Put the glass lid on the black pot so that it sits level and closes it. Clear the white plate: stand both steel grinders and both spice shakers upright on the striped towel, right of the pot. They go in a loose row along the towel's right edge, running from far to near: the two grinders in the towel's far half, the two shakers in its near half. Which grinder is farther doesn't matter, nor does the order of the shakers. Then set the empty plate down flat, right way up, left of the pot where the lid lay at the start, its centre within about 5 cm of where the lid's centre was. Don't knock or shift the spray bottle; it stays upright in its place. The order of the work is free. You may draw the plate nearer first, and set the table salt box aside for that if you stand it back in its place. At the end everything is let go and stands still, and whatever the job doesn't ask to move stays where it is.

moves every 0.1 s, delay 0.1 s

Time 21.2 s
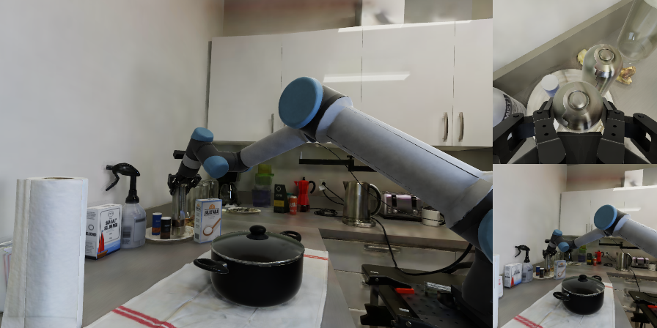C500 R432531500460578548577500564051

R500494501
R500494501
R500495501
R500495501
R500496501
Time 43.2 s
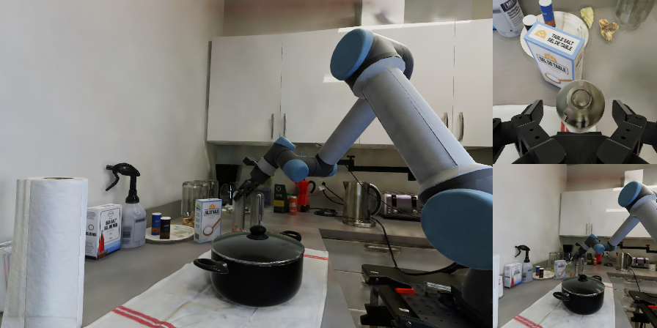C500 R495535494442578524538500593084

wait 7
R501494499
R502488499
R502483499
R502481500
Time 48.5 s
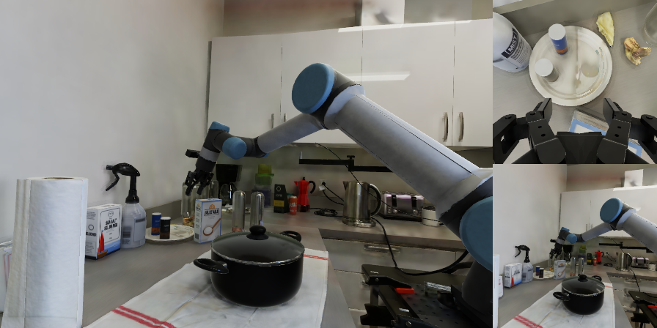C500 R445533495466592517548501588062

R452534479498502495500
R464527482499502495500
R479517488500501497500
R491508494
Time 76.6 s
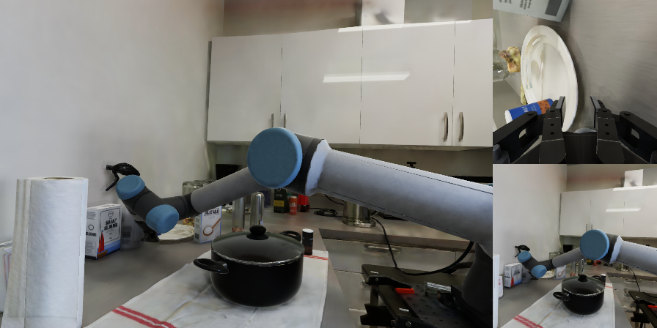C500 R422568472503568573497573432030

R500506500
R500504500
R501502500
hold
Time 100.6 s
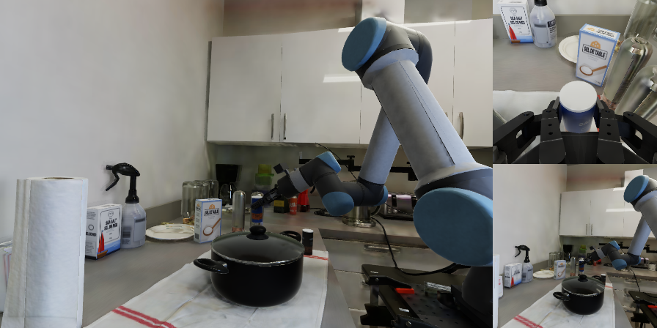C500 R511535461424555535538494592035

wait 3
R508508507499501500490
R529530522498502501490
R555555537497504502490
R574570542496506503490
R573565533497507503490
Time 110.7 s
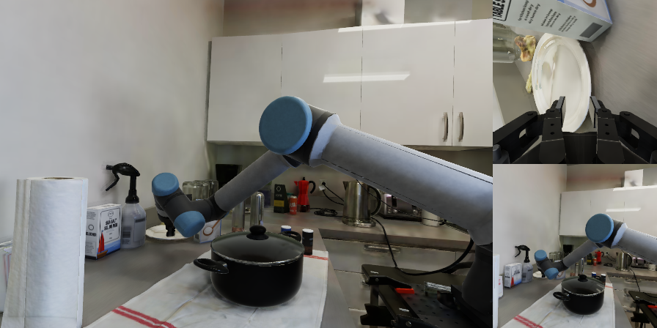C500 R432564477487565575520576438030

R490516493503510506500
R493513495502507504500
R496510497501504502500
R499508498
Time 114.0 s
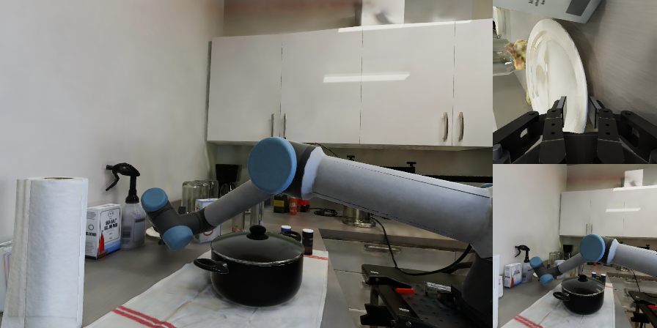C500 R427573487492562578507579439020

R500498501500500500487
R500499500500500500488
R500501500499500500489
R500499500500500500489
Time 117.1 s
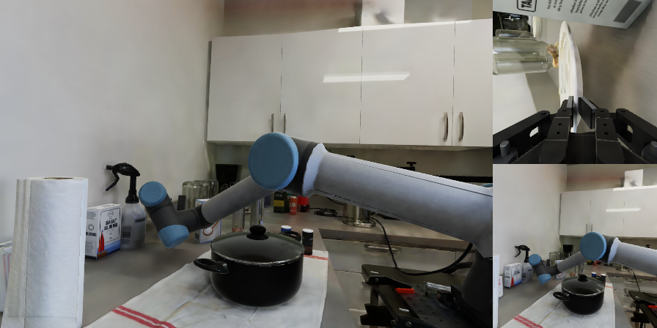C500 R427556488491547588506588453009

R518396508501489499491
R528378505503487499491
R537375499504486499491
R541385493505487499491
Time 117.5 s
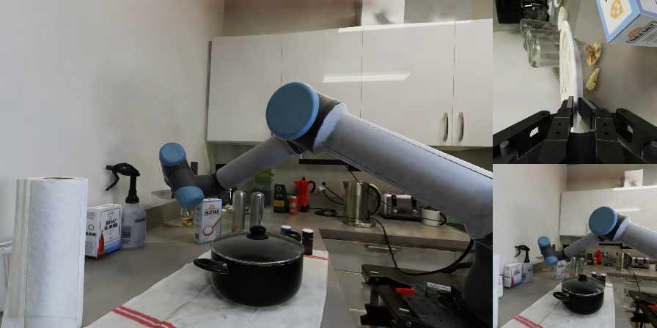C500 R434522489479546586514589456009

R538407490505490499491
R527438492504493499491
R514470496502497500491
R505489499
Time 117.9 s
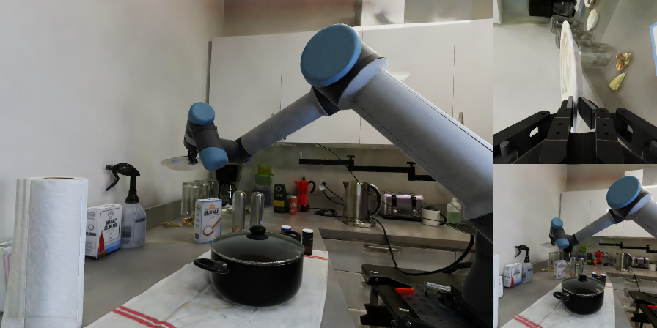C500 R446493486470542586520591463009

R502495501
R502496501
R501496501
R501496500
R501496500
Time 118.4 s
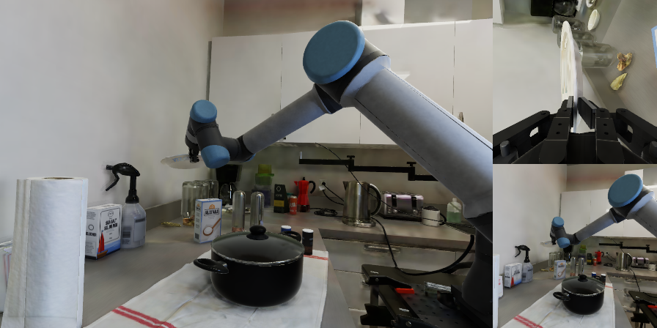C500 R446492486470542586520591463009

R501497500
hold
hold
R501501494
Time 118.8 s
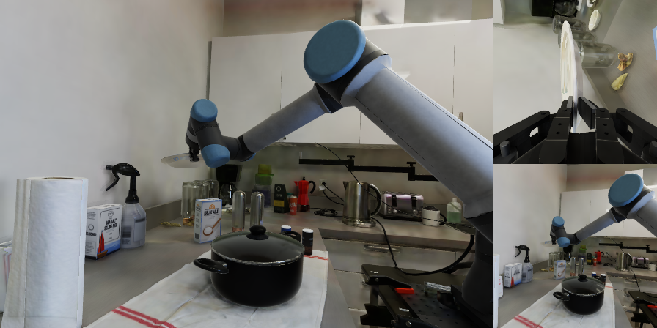C500 R446491486469542586520591463009

R503504475501500499491
R507508448502500498491
R513512421503500497491
R522514403504500498491
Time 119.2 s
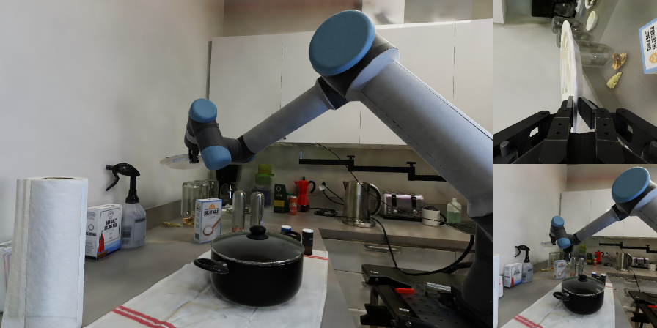C500 R448493475470541586521591464009

R533514392505500498491
R545512390506500498491
R554510395507500498491
R559508406507499498491
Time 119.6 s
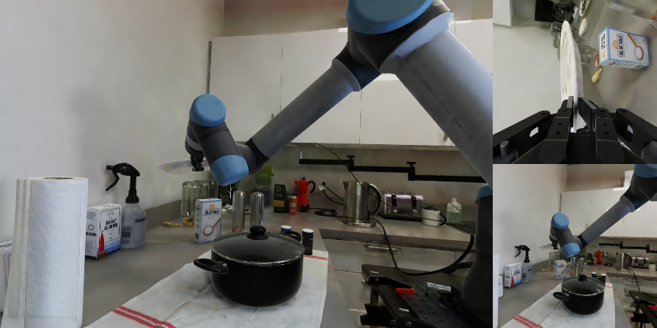C500 R461498437472536589524592470009

R557506422506499499491
R548504441504499499491
R531502464
R514500483
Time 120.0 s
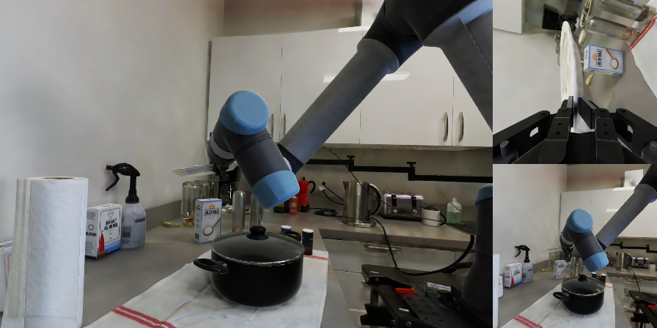C500 R480500411471531591526594477009

R503500495
hold
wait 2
R498502488500499500491
R492507458498495500491
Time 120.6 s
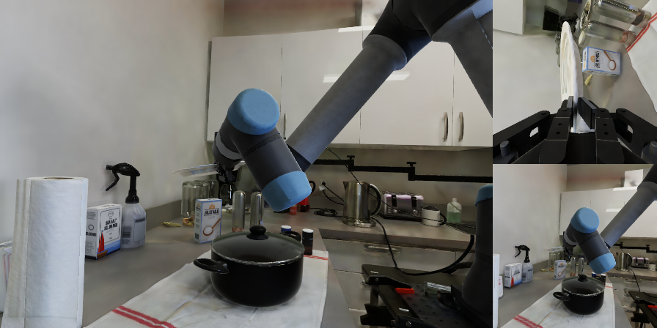C500 R482500408471530591526594477009

R488514416496489501491
R489520377494483501491
R500523353494480500491
R504515400496486500491
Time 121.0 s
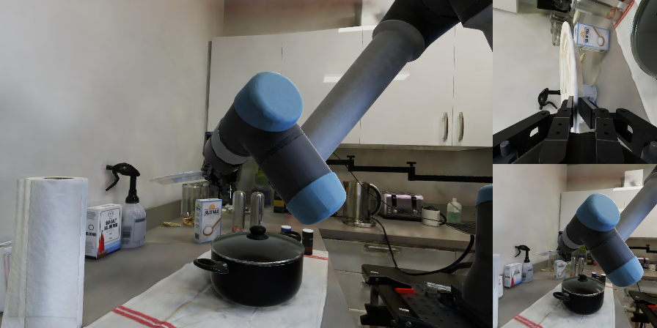C500 R478505377458534584528593476009

R516515399496486500491
R526516395496485500491
R540520368495482499491
R540515398497485499491
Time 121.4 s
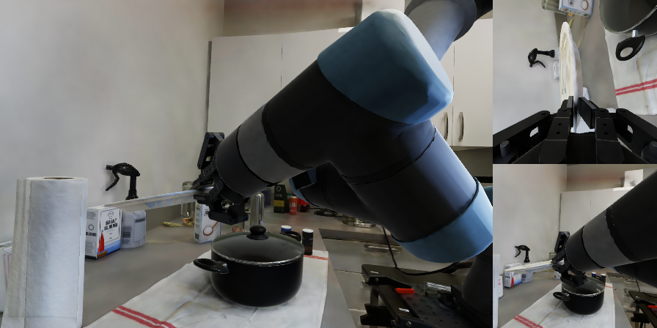C500 R485512335442539572533591477009

R530509436498491499491
R514504472499495500491
R503501493
hold
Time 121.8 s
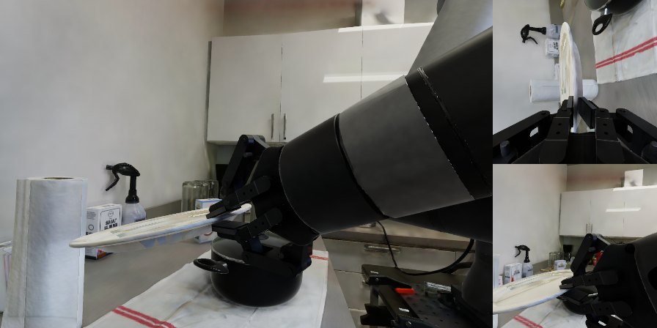C500 R494515313435541564536591478009

hold
hold
R502511500500501500491
R505537500498504500491
R512570501495507500491
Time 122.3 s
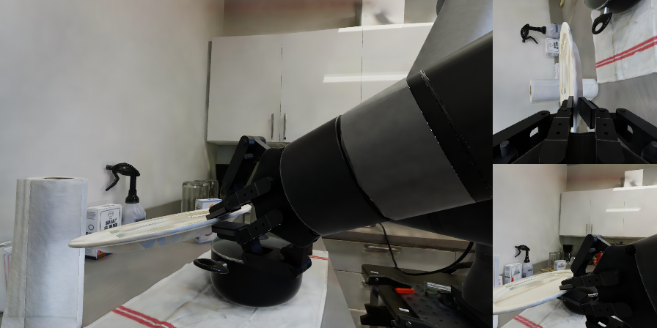C500 R494517313435541564536591478009

R520593503493509501491
R528598505493510501491
R529586507494509501491
R522559506496507501491
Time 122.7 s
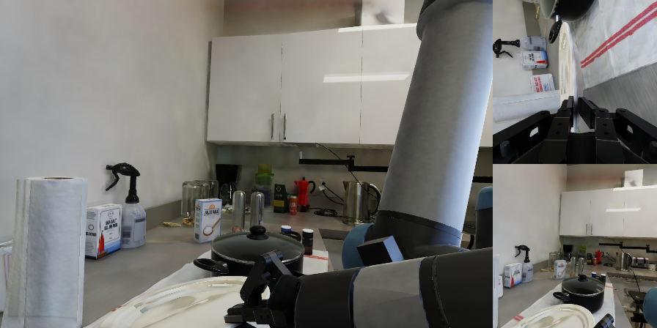C500 R501547315442546567531589467009

R511528504498503500491
R504508501
hold
hold
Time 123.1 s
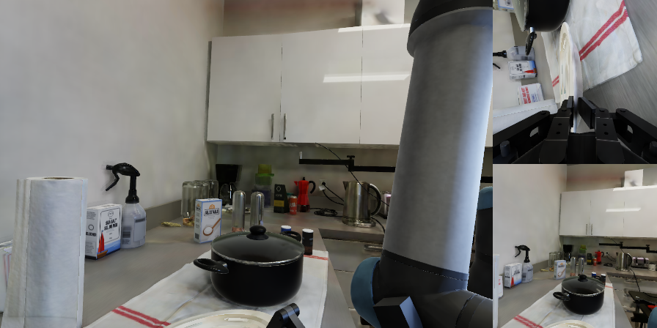C500 R505558316445547569530588463009

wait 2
R500506500499500499491
R500511500497500498491
R500515500496500497491
R500514500496500496491
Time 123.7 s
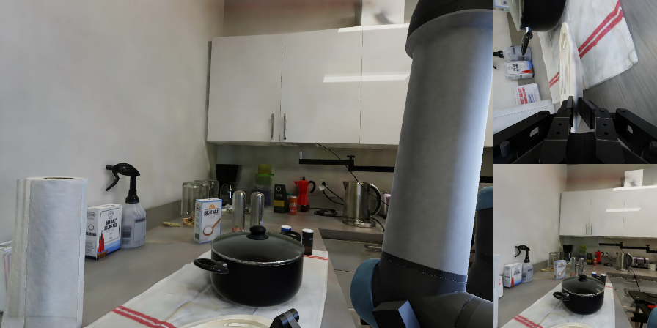C500 R505560316445550568531587461009

R500513500496500496491
R500509500497500498491
R499507501497500499491
R500507501498501498491
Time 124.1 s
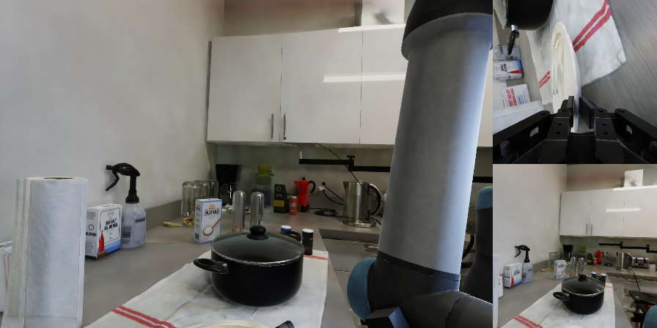C500 R506564315447555565534584458009

R500509501498501497491
R500508500498500498491
R499506501497500499491
R499506501
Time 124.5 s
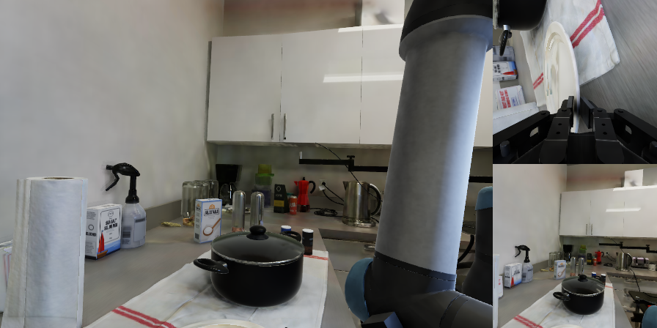C500 R506567315449557564536582455009

R499506501498501498491
R499505500
R499505501498500499491
R499504501
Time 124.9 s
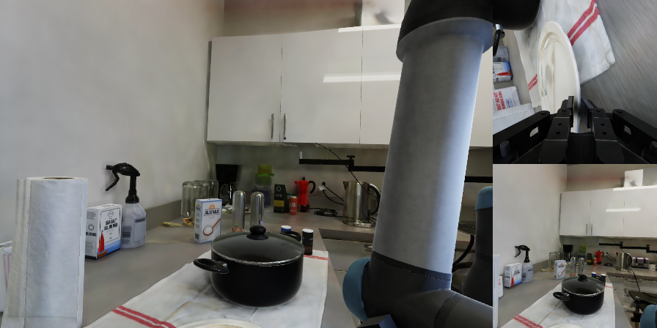C500 R506569315450560563537580453010

R499504501498500499490
R500505500
R500504500
R499503500
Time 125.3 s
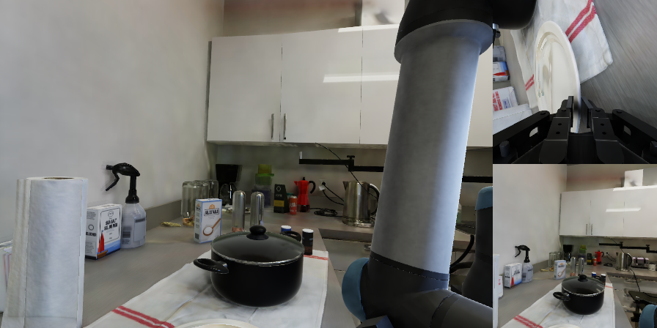C500 R506570316450561562538579452010

R499503500
R499504500
R500505500
R499504500
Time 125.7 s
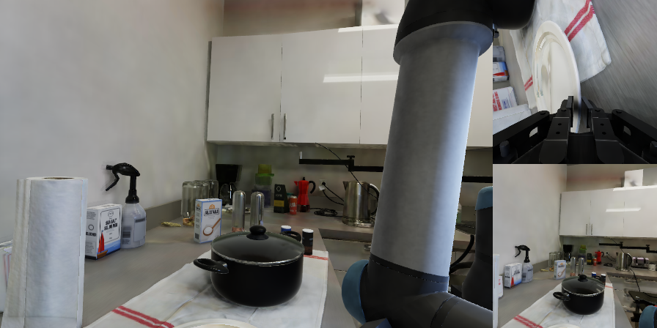C500 R506570316450561562538579452010

R499504500
R499503500
R500504500
R499504500
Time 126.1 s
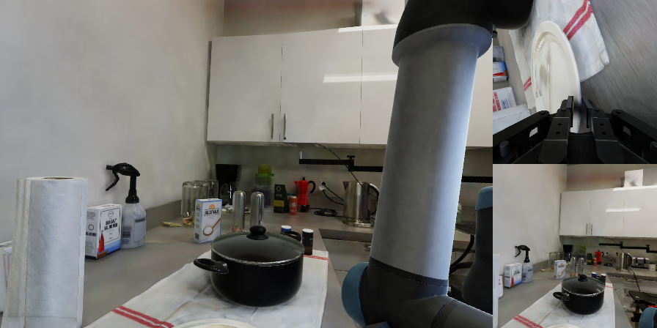C500 R506571316450561562538579452010

R499504500
R499503500
R500502500
R500502500
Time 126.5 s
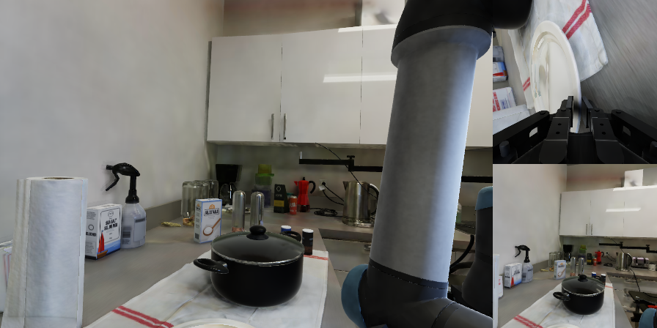C500 R506572316450561562538579452011

hold
R500501500500500499520
R500501500500500499520
R499500500500500500519
R499499500500500501510
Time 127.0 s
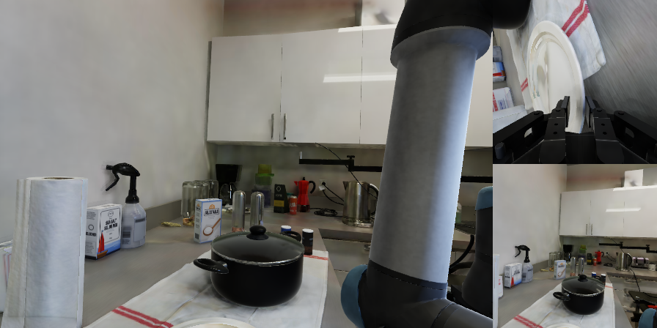C500 R506573316451562561539579452025

hold
hold
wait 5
R504499495
R508498491
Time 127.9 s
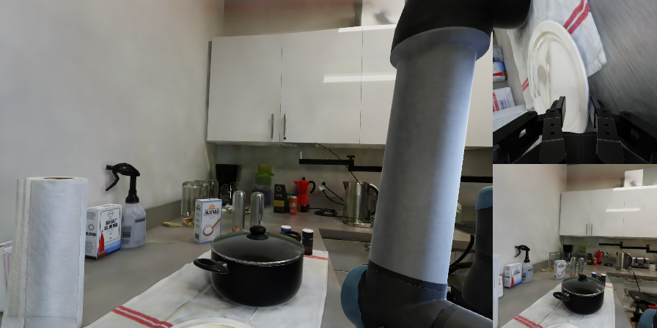C500 R506572315450561562538579452030

R510497487
R509497488
R507492491
R505486494
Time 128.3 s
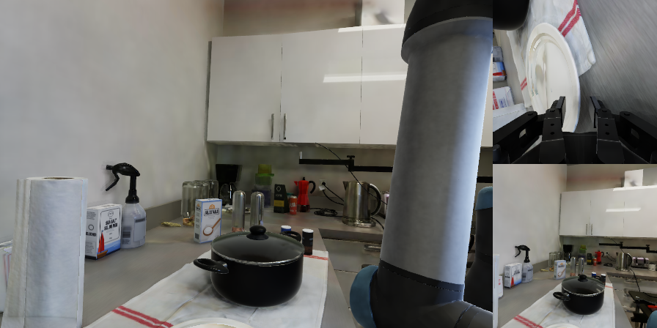C500 R509572312451561562538579452030

R503482495
R503482495
R504482494
R504482495
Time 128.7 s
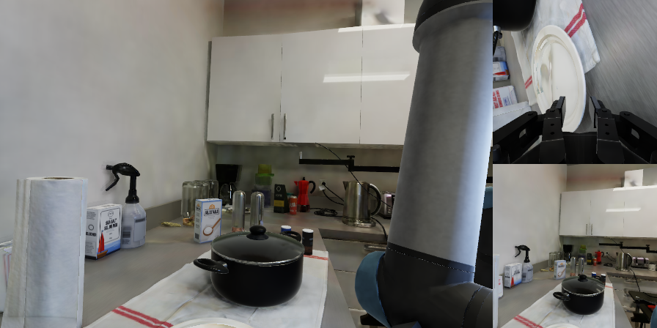C500 R510567310451561562538579452030

R504485495
R503485497500500500540
R502484497500500500540
R502481498500500500540
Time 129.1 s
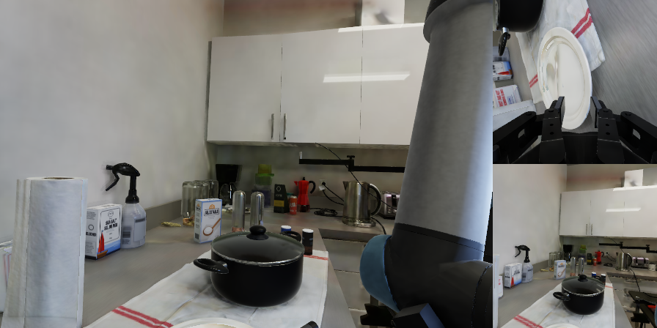C500 R511561309451561562539579452044

R502481497499500500540
R502481497499500500529
R502482497499500500517
R502484498500500501506
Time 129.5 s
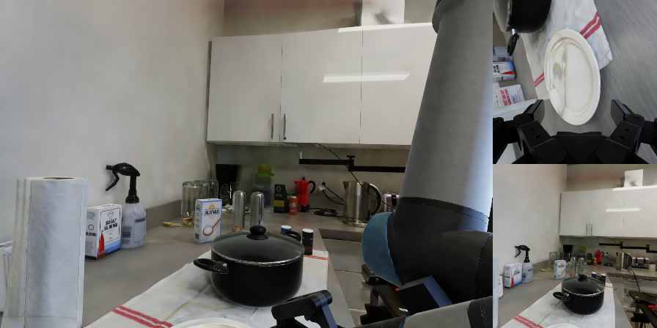C500 R511556308451562562539579452082

R501489498
R500495499
R500498499
R500498499
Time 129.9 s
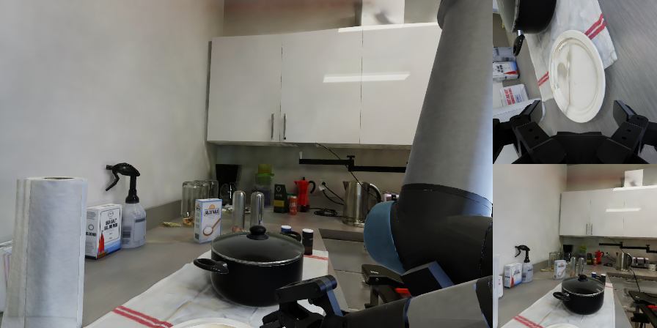C500 R512553308451561562538579452085

R501498499
R500498499
hold
hold
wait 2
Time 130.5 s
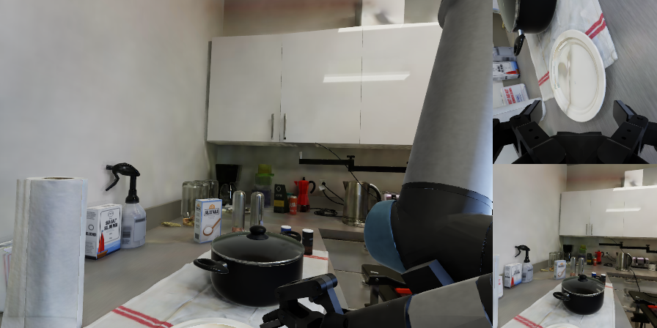C500 R512552308451561562538579452085

hold
hold
hold
hold
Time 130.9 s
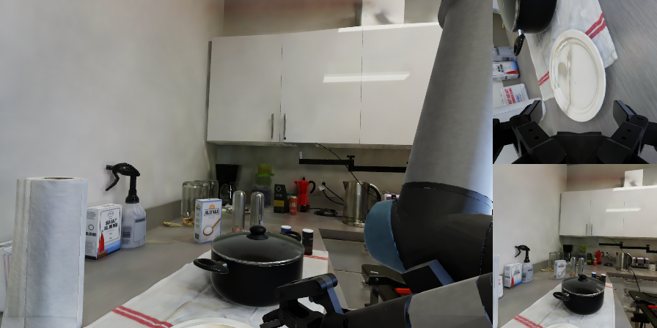C500 R512552308451561562538579452085

hold
hold
hold
hold
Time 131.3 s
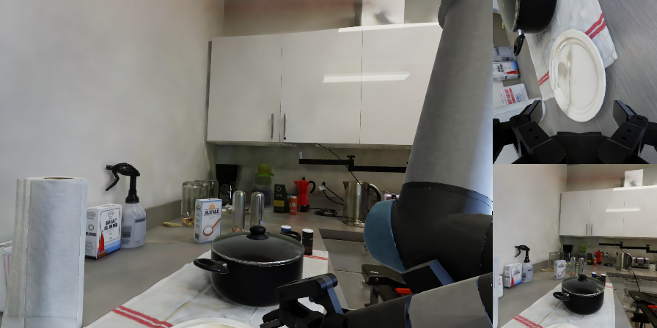C500 R512552308451561562538579452085

done
